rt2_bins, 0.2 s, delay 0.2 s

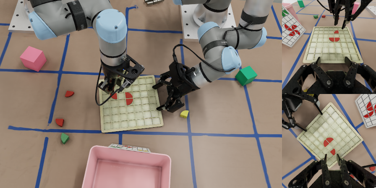R 405 -33 52, 0 1 -100, 82 -58 -1, 40. L 422 117 10, 9 -70 -71, -99 -14 0, 89. Camera 866 10 817, -50 6 -87, 0 100 7

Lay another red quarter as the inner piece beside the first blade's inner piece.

0 128 128 128 128 128 129 142 128 128 128 128 128 128 0
